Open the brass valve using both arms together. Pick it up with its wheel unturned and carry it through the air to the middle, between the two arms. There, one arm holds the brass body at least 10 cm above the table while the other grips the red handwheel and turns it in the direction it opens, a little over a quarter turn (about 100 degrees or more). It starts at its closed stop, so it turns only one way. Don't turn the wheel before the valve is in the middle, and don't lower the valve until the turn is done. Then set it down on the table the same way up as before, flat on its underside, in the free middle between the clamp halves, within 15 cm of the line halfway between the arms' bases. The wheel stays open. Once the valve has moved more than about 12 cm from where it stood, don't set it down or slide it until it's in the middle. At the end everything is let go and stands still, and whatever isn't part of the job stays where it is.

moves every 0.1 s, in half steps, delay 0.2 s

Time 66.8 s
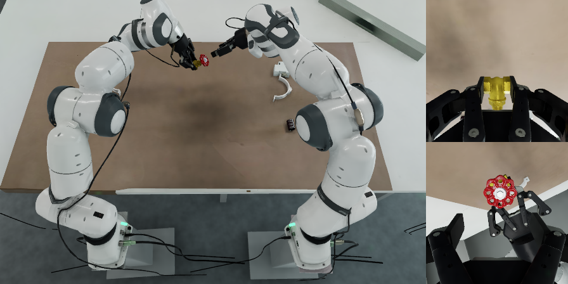C564 R502731468423563512458464417080e582662348 L480755467540592494512501599039e412676360

R569462479495496493500 L502566513505500523490
R565466481495496493500 L500568516508500523490
R562468482495498493500 L504580518509500525490
R558472482495498493500 L504588518509500525490
R546480482495498493500 L501580519508500523490
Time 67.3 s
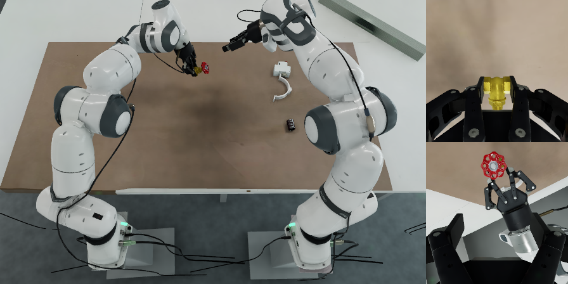C564 R513722466422562511459464416080e586659343 L480765466529596494512503599039e415678361

R536488484493498492500 L501574519510500524490
R529496484493498492500 L500564521510502524490
R524500486493500492500 L499554522510502524490
R520504488493500492500 L502534522508502518490
R518506487493500492500 L503528524508500511490
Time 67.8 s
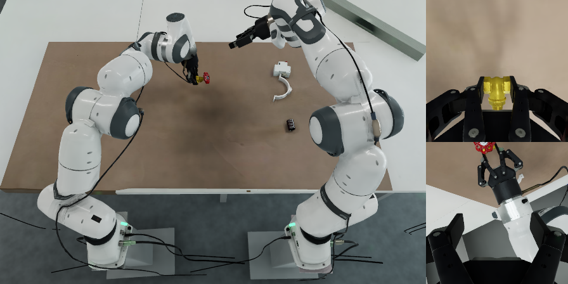C564 R518717466422562511460465415080e588657341 L480779465515599495512503599039e420683363

R517506489493500492500 L501524523508500507490
R517506489493500492500 L499524522509502505490
R517506489493500492500 L499524522507502504490
R515502490495500493500 L501518519507502504490
R508500493 L499518518507502504490
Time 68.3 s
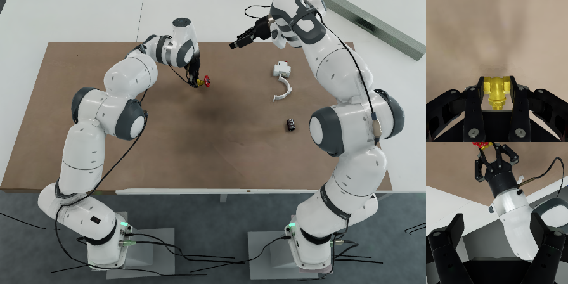C564 R519717465423563510460465416080e588657341 L480785466511599496512503599039e423686364

R502500496 L499518518507502504490
L500516516507502504490
R497502501 L500516516507502504490
R497504501 L500514516507502504490
L501510514507502504490
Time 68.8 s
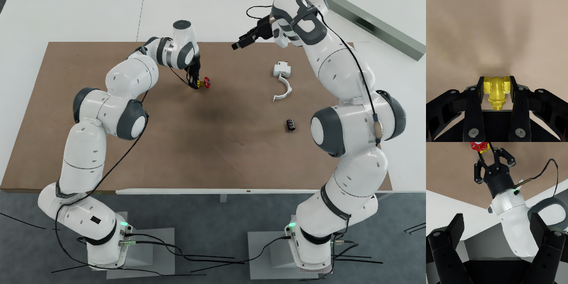C564 R521717464425565509459464416080e589657340 L480787466511599496511503599039e423687365

L501508514507502504490
L501504514507502504490
L499504513507502504490
L499504513507502504490
L499504513507502504490
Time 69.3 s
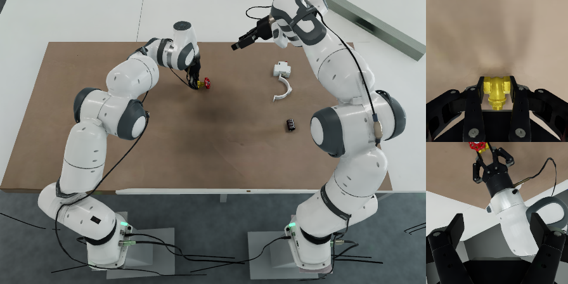C564 R521717464425565509459464416080e589657340 L480789466511599496511503599039e423688365

L500504512504502505490
L501504507
L500502504
L500500504
L500500504
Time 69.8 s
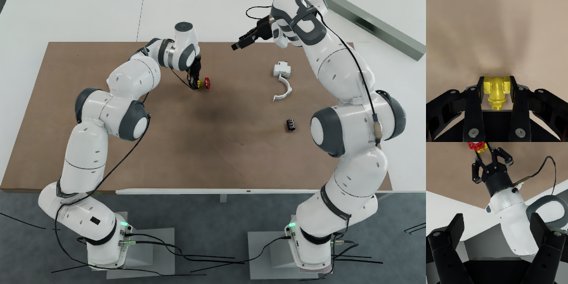C564 R521717464425565509459464416080e589657340 L480789467509600498512500599039e424688365

L500500504
hold
hold
hold
hold
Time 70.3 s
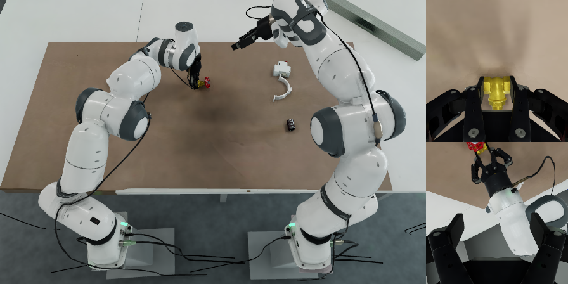C564 R521717464425565509459464416080e589657340 L480789468509600499512500599039e425688365

hold
hold
L499498497498500499526
L499496497498500499526
L499490497498500499526
L499484497498500499518
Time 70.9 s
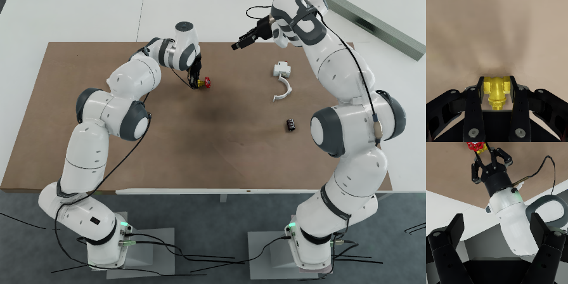C564 R521717464425565509458464416080e589657340 L480789468509600499512500599042e425689365

L497462494498500499506
L497442494
L494408490
L493380487
L492374486
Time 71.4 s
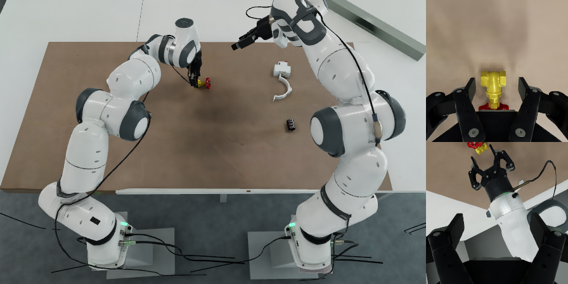C564 R521718464425566509458464416080e589657340 L481784469509600500512499599065e424688365

L490378485
L491410488
L491440488
L492472489
L493494492
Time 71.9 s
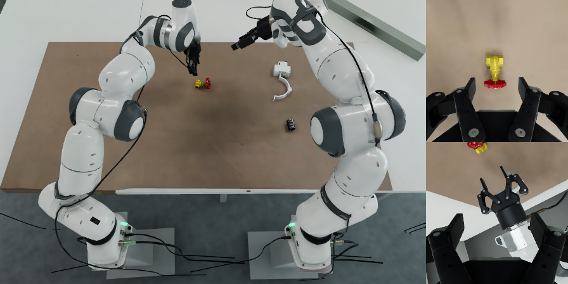C564 R521718464425566509458464416080e589657340 L481762469510600500512499599065e423683362

L494502490
L493502492
L493502492
L493502492
L495502493
L497502494
L497502494
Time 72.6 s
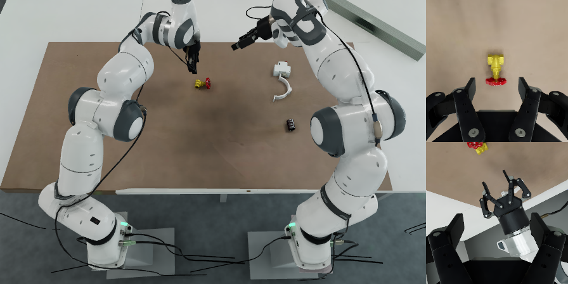C564 R521718464425566509459464416080e589657340 L480760469509600499512500599065e423682362

L498502495
L498500495
L498500495
L497500496
hold
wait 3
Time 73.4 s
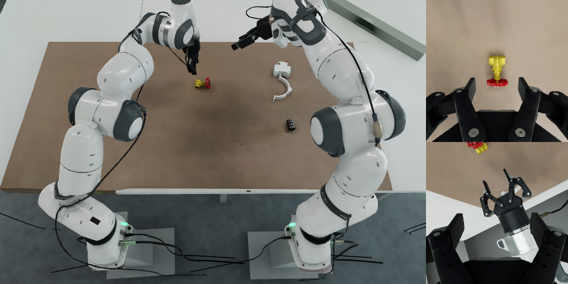C564 R521718464425566509459464416080e589657340 L480761468509600498512500599065e422682361

hold
hold
hold
hold
L504502502
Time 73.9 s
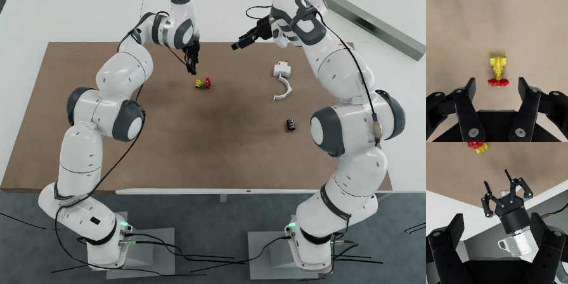C564 R521718464425566509459464416080e588657340 L480760468509600498512501599065e422681361

L503502504
L503500504
L503500504
hold
hold
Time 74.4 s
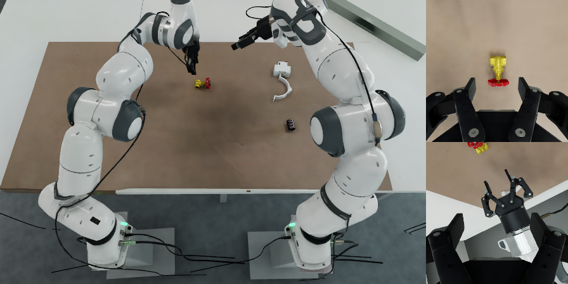C564 R521718464425566509459464416080e588657340 L480760468509600498512500599065e422681361

hold
hold
hold
hold
hold
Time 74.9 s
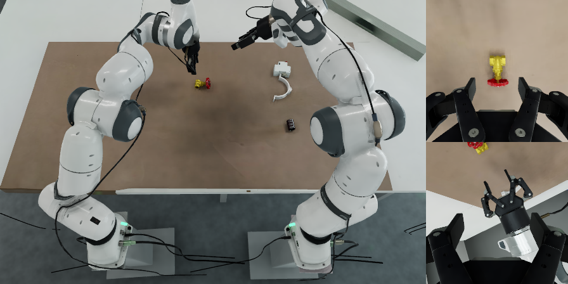C564 R521718464425566509459464416080e588657340 L480760468509600499512500599065e422681361

done
